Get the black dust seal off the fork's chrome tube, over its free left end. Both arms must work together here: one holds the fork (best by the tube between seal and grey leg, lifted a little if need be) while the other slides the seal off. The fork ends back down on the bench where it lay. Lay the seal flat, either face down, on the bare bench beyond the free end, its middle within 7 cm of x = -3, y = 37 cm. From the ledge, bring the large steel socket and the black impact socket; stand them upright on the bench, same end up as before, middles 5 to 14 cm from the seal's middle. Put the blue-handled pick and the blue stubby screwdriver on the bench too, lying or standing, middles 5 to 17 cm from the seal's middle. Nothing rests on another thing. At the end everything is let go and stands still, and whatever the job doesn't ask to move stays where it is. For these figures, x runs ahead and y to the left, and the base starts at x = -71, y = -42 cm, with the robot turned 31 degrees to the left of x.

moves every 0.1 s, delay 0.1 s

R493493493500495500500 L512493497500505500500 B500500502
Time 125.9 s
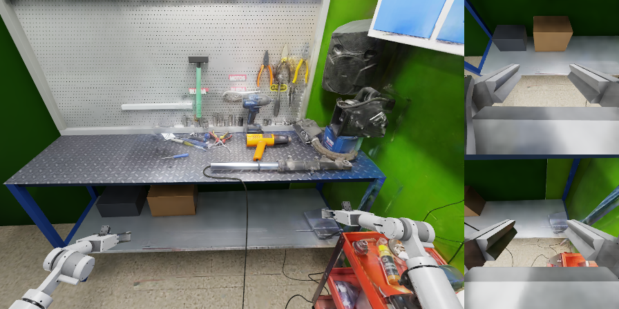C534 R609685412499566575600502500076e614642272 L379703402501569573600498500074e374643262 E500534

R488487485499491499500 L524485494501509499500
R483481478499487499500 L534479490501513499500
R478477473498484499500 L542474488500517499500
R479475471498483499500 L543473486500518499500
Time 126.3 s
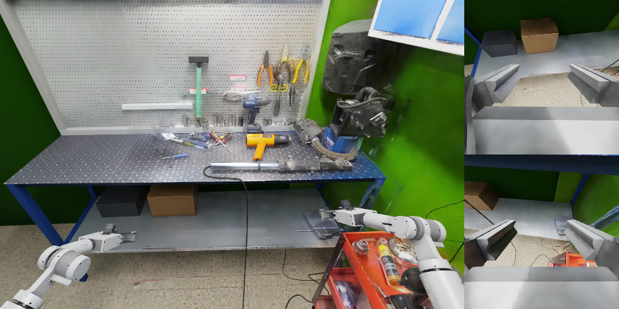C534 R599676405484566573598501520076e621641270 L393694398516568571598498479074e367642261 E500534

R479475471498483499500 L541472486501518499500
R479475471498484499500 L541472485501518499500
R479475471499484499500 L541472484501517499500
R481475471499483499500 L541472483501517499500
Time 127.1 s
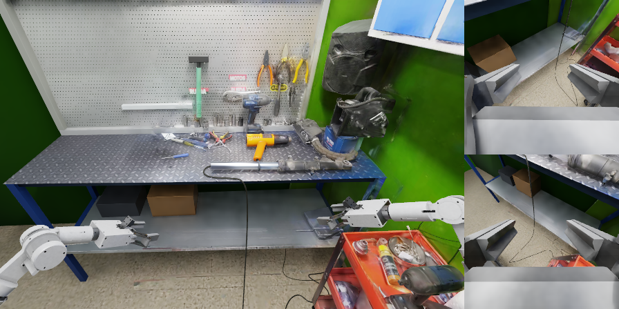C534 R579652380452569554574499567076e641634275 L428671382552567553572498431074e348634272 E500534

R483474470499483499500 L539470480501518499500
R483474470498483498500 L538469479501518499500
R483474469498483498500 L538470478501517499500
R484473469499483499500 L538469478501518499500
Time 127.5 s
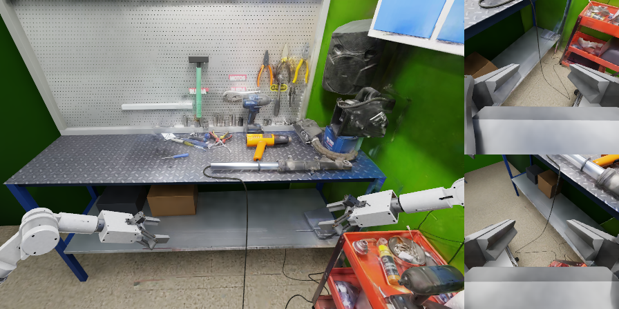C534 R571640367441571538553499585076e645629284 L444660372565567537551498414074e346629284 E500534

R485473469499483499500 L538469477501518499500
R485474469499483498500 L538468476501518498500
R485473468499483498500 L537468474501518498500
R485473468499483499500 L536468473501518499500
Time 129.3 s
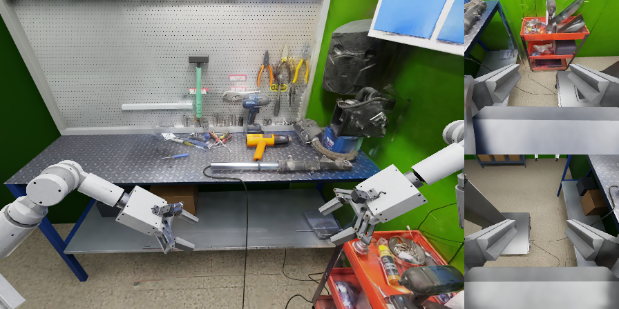C534 R557616339432574502503500600076e640616311 L474635348576565499499500400074e357619313 E500534

B510500500
B515499501
B518499501
B520499500
B520498500
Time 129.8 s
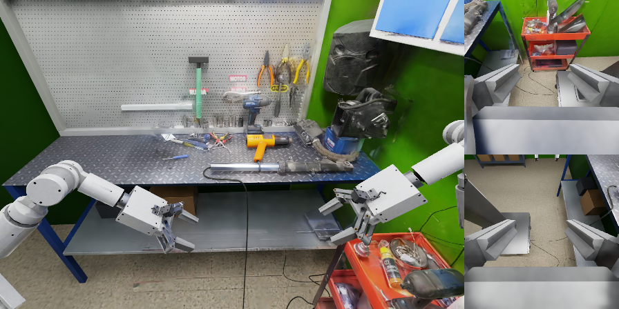C534 R561616343432574501502500600076e645616316 L479634351576565501501500400074e362619313 E500534

B520498501
B520498501
B520498500
B519498500
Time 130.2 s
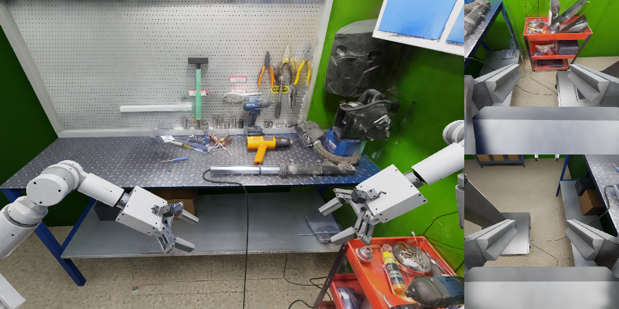C534 R551619338432574502503500600076e635619310 L469637347576565500499500400074e352622311 E500534

B519497500
B519497501
B520497500
B520497500
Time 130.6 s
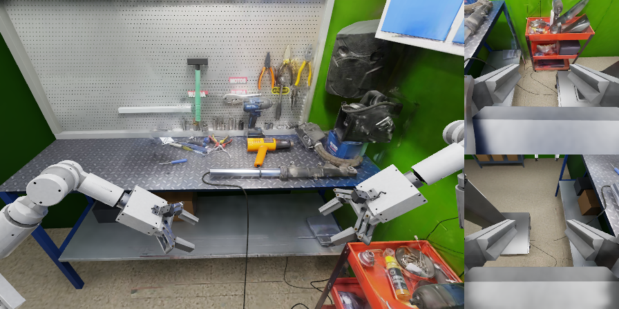C534 R557620339432574501502500600076e641620312 L474639347576565501501500400074e358624309 E500534

B520498500
B520498501
B520498501
B520497500
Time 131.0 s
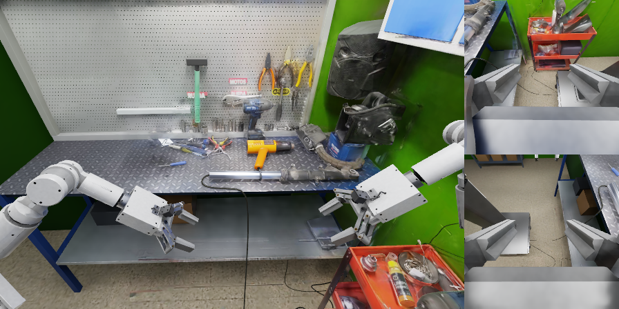C535 R555620341432574501501500600076e640620315 L473639348576565501502500400074e356624310 E500534

B520497500
B520497501
B519497501
B519498500
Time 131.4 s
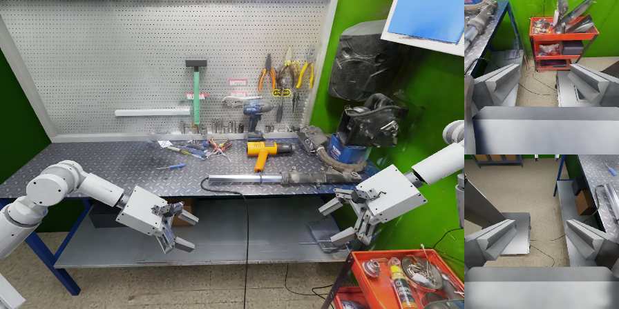C534 R558617343432574501502500600076e642617316 L475636351576565501501500400074e359621313 E500534

B519498500
B520498500
B520497500
B520497501
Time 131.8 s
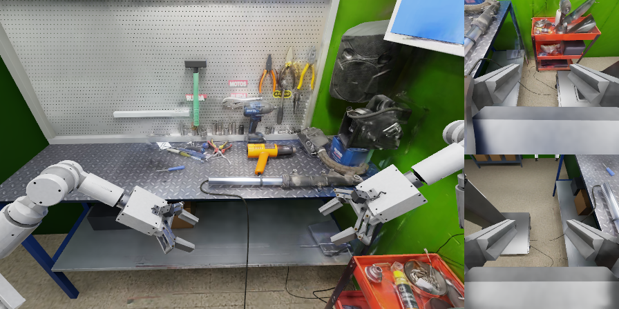C534 R558617338432574501501500600076e642617312 L475636345576565501502500400074e359621307 E500534

B520497501
B520497500
B520498500
B520498501
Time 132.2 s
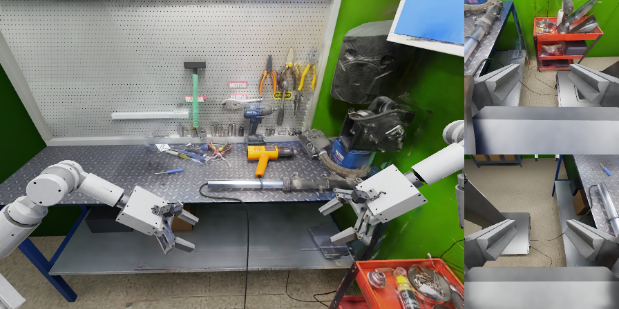C534 R556614340432574501501500600076e640614314 L473633347576565501502500400074e357618308 E500534

B520498501
B519497500
B519497500
B519497500
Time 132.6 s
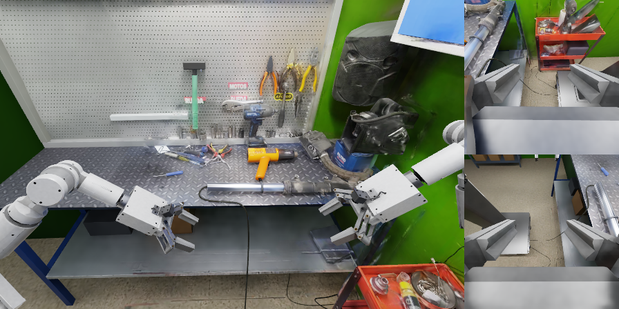C534 R560617341432574501501500600076e644617315 L477635348576565501502500400074e361620309 E500534

B520497500
B520498500
B520498501
B520498501
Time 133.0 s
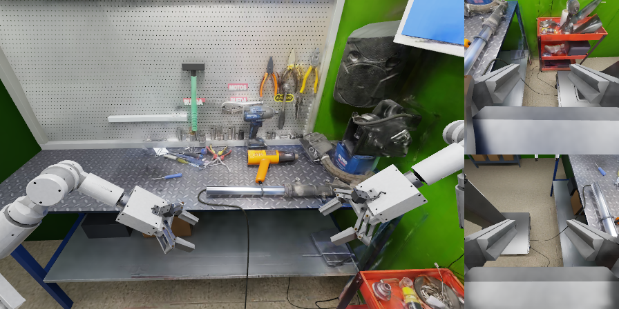C535 R554623341432574501502500600076e638623314 L471641349576565501501500400074e355626311 E500534

B520497500
B520497500
B520497500
B519497501
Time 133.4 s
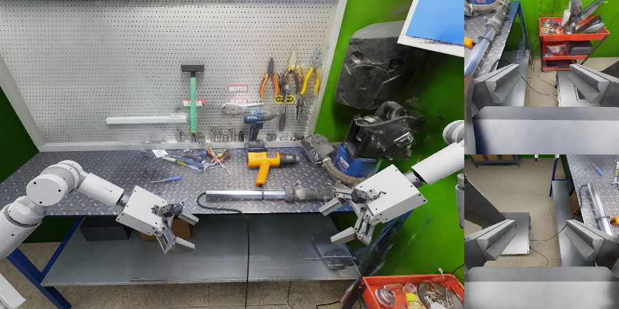C534 R557618343432574502502500600076e641618316 L474637351576565500500500400074e358622314 E500534

B519498501
B519498500
B520498500
B520497500
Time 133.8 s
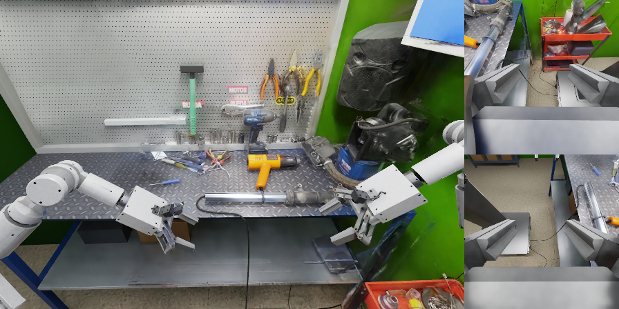C534 R558619340432574501502500600076e642619313 L476637348576565501501500400074e359622310 E500534

B520497500
B520497501
B520497501
B520498500
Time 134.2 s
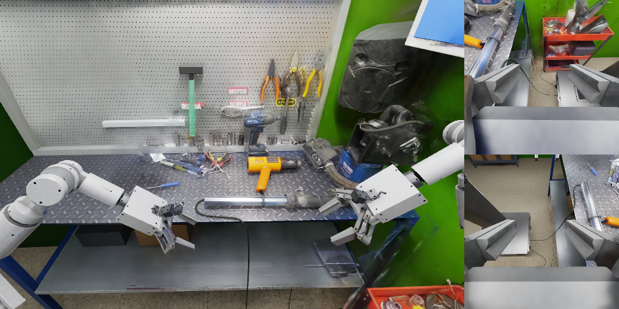C533 R557616343432574500500500600076e642616318 L475634349576565502503500400074e359619309 E500534

B520498500
B520498500
B519497501
B519497501
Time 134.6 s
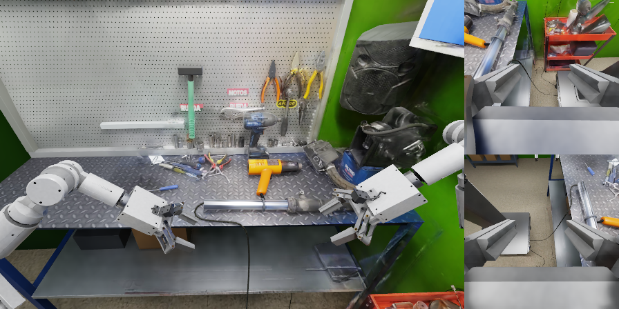C534 R558619342432574501501500600076e643619316 L476637349576565501502500400074e359622311 E500534

B519497500
B520497500
B520498500
B520498500
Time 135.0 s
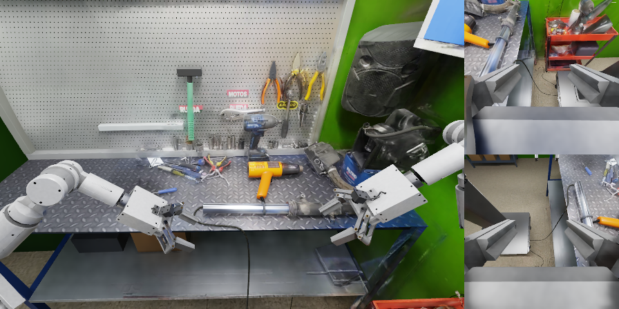C534 R558617341432574501502500600076e642617314 L475635349576565501501500400074e359620311 E500534

B520498501
B520497501
B520497500
B520497500
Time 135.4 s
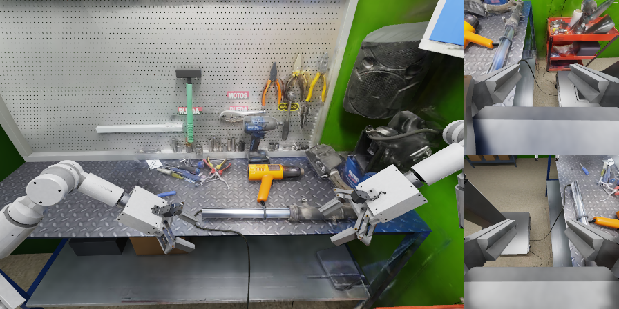C534 R557619341432574501502500600076e641619314 L475638349576565501501500400074e358623311 E500534

B519497500
B519497500
B519498501
B520498501
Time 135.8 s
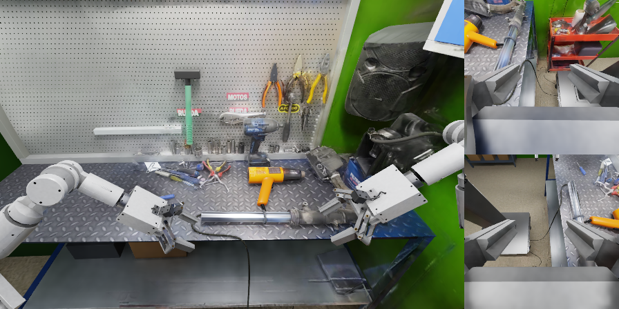C535 R555617342432574501501500600076e639617316 L472636349576565501502500400074e356621311 E500534

B520498500
B520497500
B520497500
B520497501
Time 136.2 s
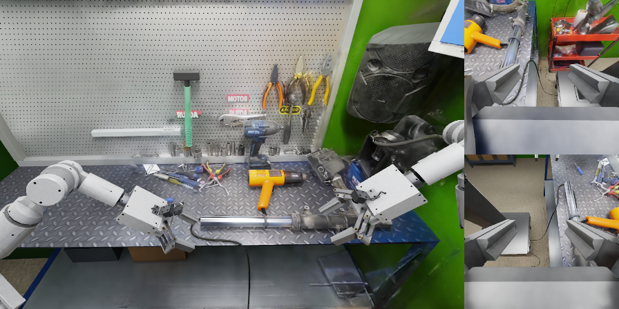C534 R558616341432574501501500600076e642616315 L475635349576565501501500400074e359620310 E500534

B520497501
B520498500
B520498500
B519498500
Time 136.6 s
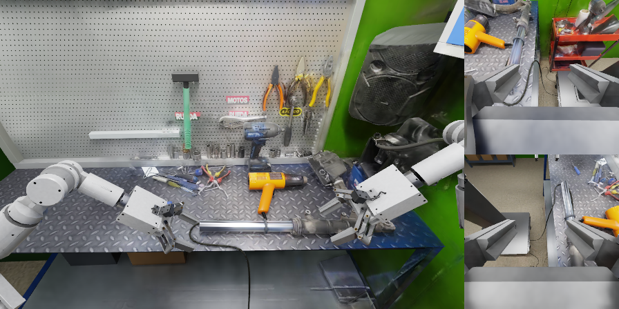C534 R558617341432574501501500600076e642618315 L475636349576565501502500400074e359621310 E500534

B519497501
B519497501
B520497500
B520497500
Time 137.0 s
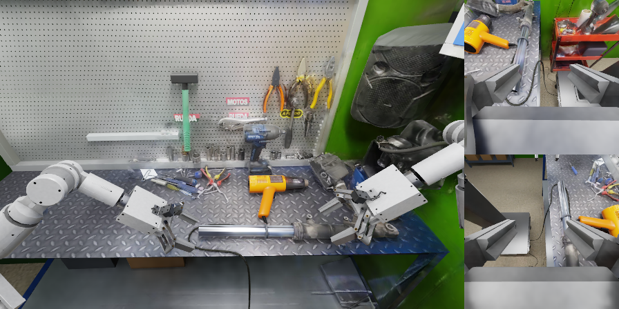C534 R556622340432574502502500600076e640622313 L473640348576565500500500400074e357625311 E500534

B520498500
B520498500
B520498501
B520497501
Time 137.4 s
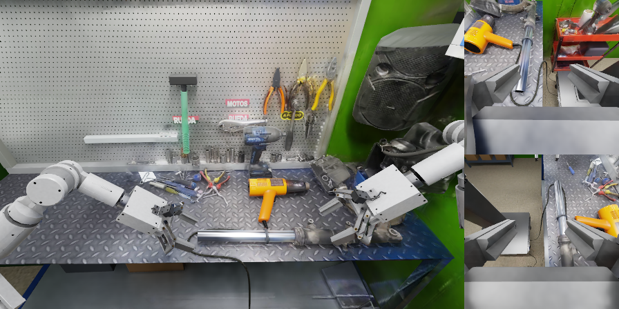C534 R557618342432574501501500600076e641618316 L475636350576565501501500400074e358621311 E500534

B520497501
B519497500
B519497500
B519498500
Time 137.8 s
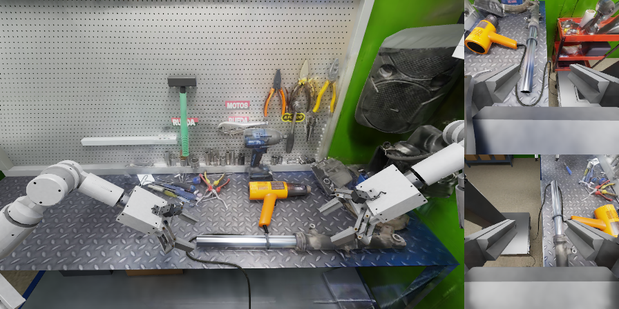C535 R559619340432574501501500600076e643619314 L476638347576565501502500400074e360622309 E500534

B520498500
B520498501
B520497500
B520497500
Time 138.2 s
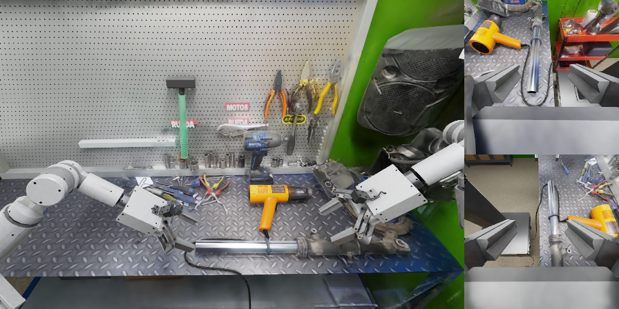C534 R557618344432574500500500600076e642618318 L474636351576565502502500400074e358621311 E500534

B520497501
B520497501
B520498500
B519498500
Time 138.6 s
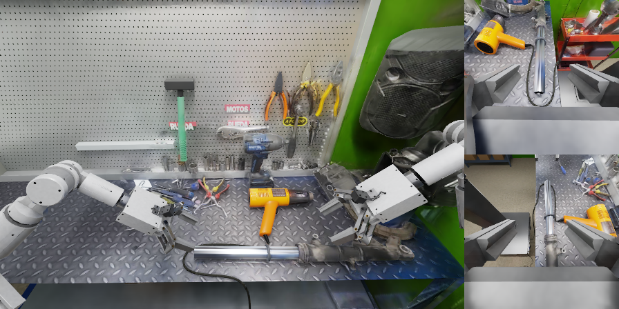C534 R559618342432574500501500600076e643618316 L476636349576565502502500400074e360621309 E500534

B519498500
B519497500
B520497500
B520497501
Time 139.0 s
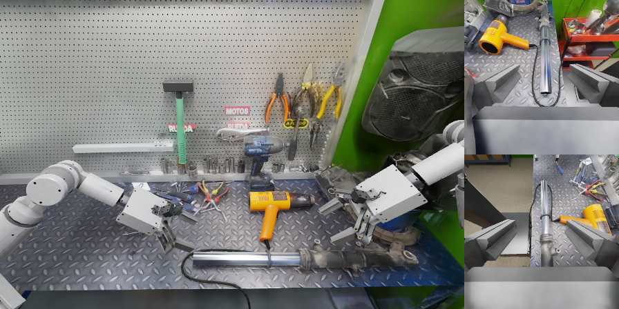C534 R558612339432574501501500600076e642612313 L475631347576565501501500400074e359616308 E500534

B520497501
B520497500
B520498500
B519498500
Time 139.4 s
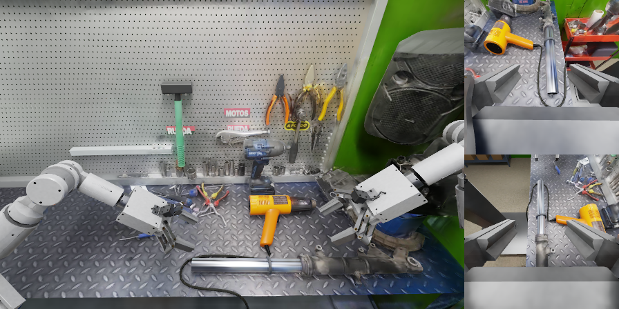C534 R559618341432574500501500600076e643618315 L476637348576565502502500400074e360622308 E500534

B519498500
B519497501
B520497500
B520497500
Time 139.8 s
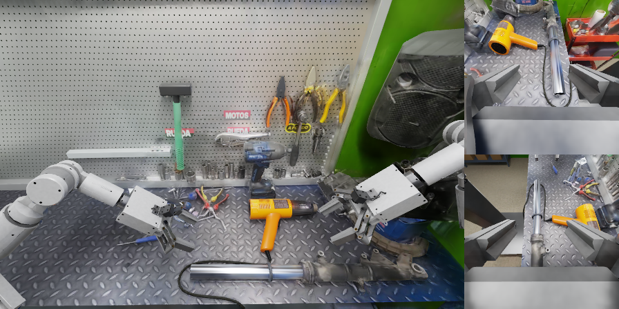C534 R559620340432574501502500600076e643620313 L477638348576565501501500400074e360623310 E500534

B515498501
B510498501
B505498500
hold
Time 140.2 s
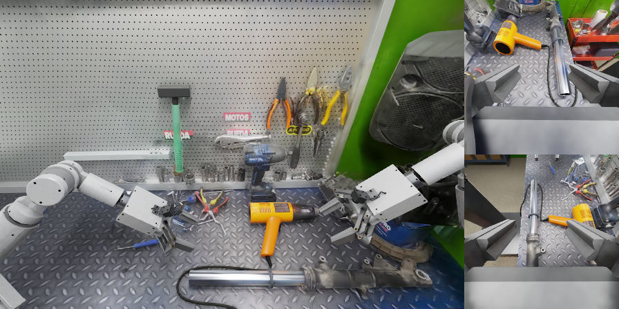C534 R560621341432574501501500600076e644621314 L477640348576565501502500400074e361625309 E500534

hold
hold
R495510501e500505494
R483535500499501499500e501516480
R473564496498501498500e501526465
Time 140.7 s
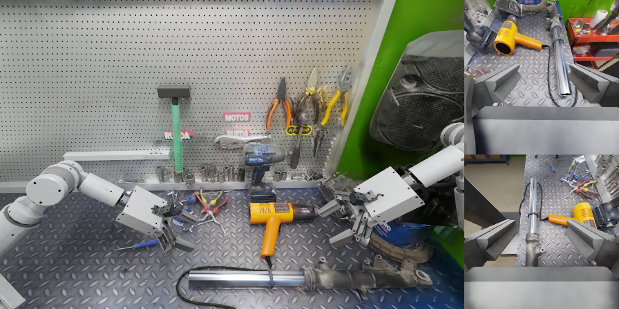C534 R557628341433574501502501600076e644625309 L477640348576565501501500400074e361625309 E500534

R470584489498500497500e502531454
R473590480499499496500e502529450
R479579475501498496500e502522455
R488550480501498497500e501513470
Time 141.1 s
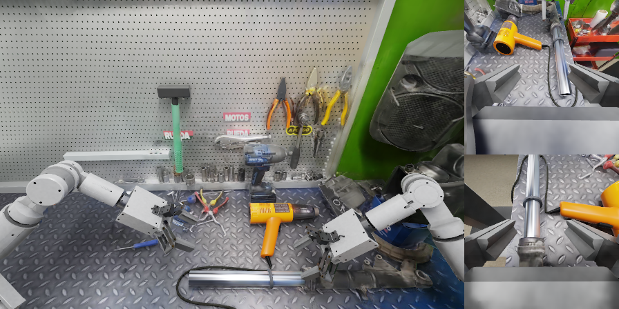C534 R545664333437578499500501600076e645635293 L477640348576565501501500400074e361625309 E500534

R496519491e500505489
R499503499
hold
hold
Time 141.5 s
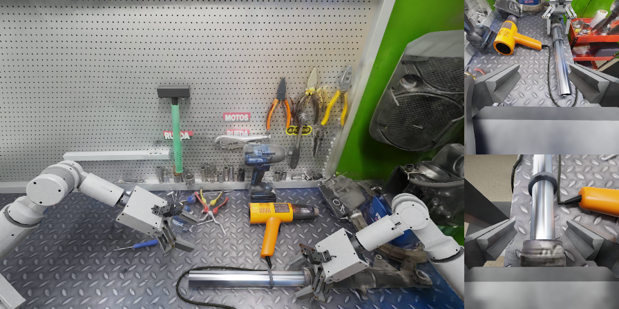C534 R544669331438579499499501600076e646637288 L477640348576565501501500400074e364626309 E500534

hold
L510505498e508503501
L535514492498500500500e528510502
L563519482e550515502
L578517474e561515500
L573510471502502500500e558511498
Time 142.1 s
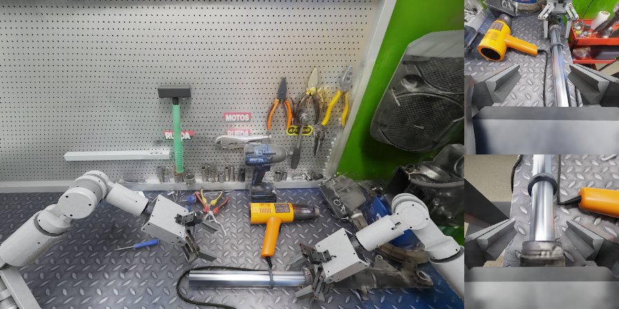C534 R544669331438579499499501600076e646637288 L500647341576565500502498400074e377629309 E500534

L548504479e539506497
L519500491e515502498
L503500499
hold
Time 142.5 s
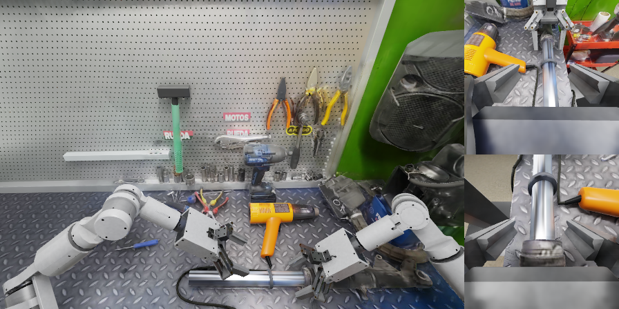C534 R544669331438579499499501600076e646637288 L513647336576565500500500400074e391632308 E500534

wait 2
L517518496e509507491
L546552487e527516475
L550558481e529517471
L524528487e514508485
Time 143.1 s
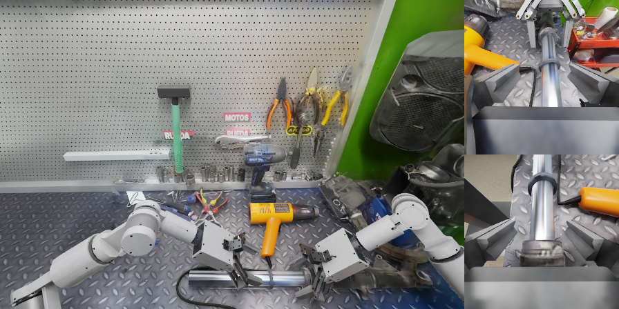C534 R544669331438579499499501600076e646637288 L527665332576565500500500400074e396635304 E500534

L505505496
hold
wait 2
R500500500500500500460 L501501501
R500500500500500500460 L502502501
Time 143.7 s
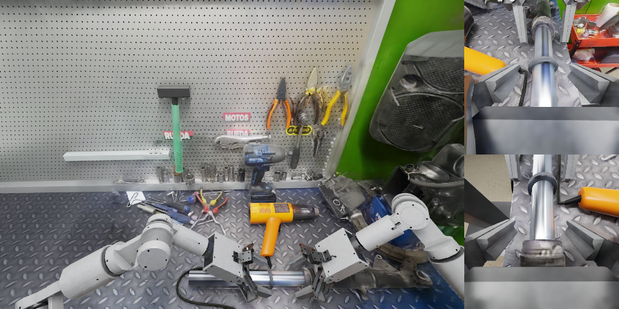C534 R544669331438579499499501600065e645637288 L528666331576565500500500400074e399637301 E500534

R500501501500500500460 L502503500
R501501501500500500475 L502503500
R501500501500500500484 Le495497507
R500500500500500500484 L502501500e494496508
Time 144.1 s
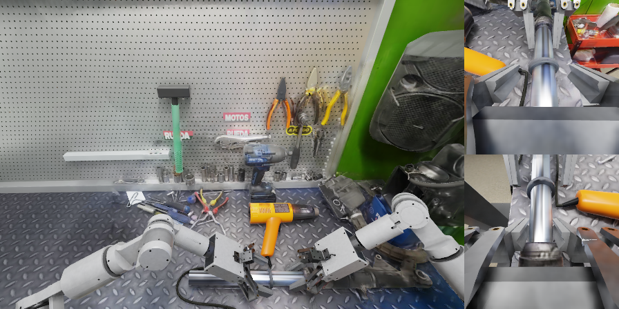C534 R544668332437578499500501600037e645637288 L529666331576565500500500400074e399636301 E500534

R500500500501500500484 L502502501
L502502500
L502502500
L502502501
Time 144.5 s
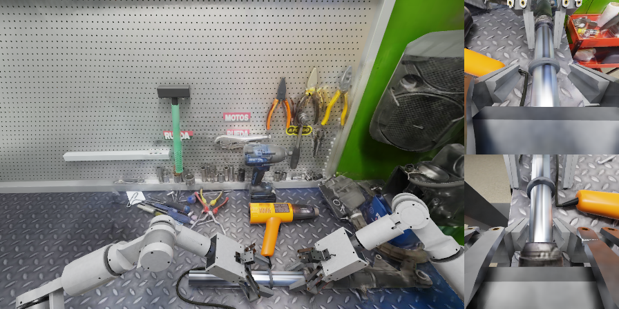C534 R544668332437578500500500600037e645637288 L530667332576565500500500400074e398635303 E500534

L502503500
L503503500500501499500e497497505
L502501500e496496507
hold
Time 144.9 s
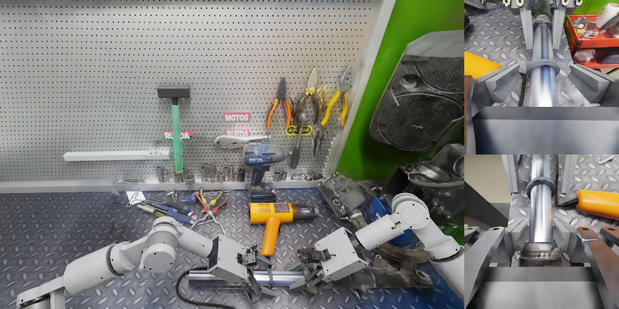C534 R544668331437578500500500600037e645637288 L531668332577564500499500400074e398635303 E500534

hold
hold
hold
L500501500500500500461
L500501500500499500461
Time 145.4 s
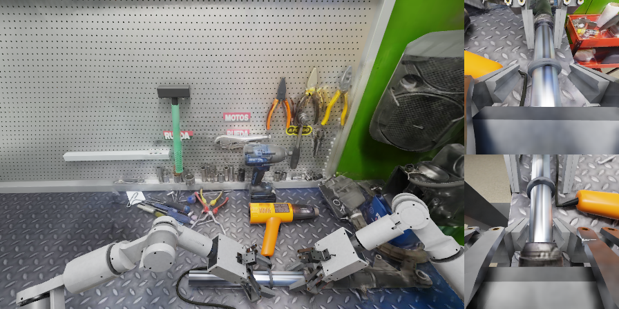C534 R544668331437578500500500600037e645637288 L531668332577564500499500400064e397635304 E500534

L500500500500500500471
L500500501500500500488
L500500499499500500488
L500500500500500500488
